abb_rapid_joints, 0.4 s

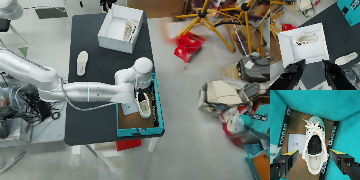R joints -94 35 -19 38 -71 12 -11, 1027 -316 126, 0 0 -100, 97 24 0, 84. L joints 106 67 -14 87 79 -8 -81, 822 293 337, 3 5 -100, -51 -86 -6, 44. Camera 937 -920 1392, 3 46 -89, 100 -7 0
T_ROB_R: MoveAbsJ [-94.5,34.6,-18.8,37.9,-70.6,12.1,-11.3], vmax, fine, tool0;
T_ROB_R: g_MoveTo 83.9;
T_ROB_L: MoveAbsJ [106.0,67.0,-13.8,86.8,79.0,-7.6,-80.9], vmax, fine, tool0;
T_ROB_L: g_MoveTo 44.5;

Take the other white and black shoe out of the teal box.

T_ROB_R: MoveAbsJ [-91.2,33.9,-21.7,36.9,-71.3,13.6,-11.4], vmax, fine, tool0;
T_ROB_R: g_MoveTo 84.3;
T_ROB_L: g_MoveTo 44.8;
